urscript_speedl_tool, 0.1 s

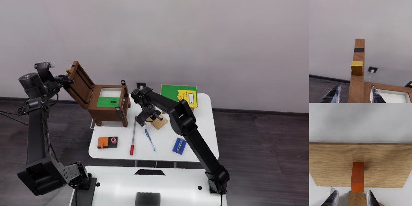R -21 951 573, 21 96 17, -68 2 73, 31. L -416 614 574, 10 34 93, 98 -20 -4, 34. Camera 1007, -2 82 57, 100 2 0

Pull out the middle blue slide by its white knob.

speedl(in_tool([0.031, 0.077, -0.087, -0.31, 0.67, 0.33]), a=5) # right
rq_move(184) # right
speedl(in_tool([0.000, 0.000, 0.000, 0.00, 0.00, 0.00]), a=5) # left
rq_move(156) # left
